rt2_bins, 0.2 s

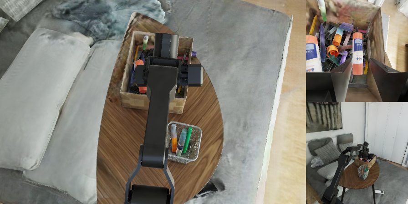R 583 15 109, 57 -10 -82, 8 -98 18, 34. Camera 152 0 811, 43 7 -90, 17 -98 0

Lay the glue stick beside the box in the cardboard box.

0 108 128 158 128 129 128 108
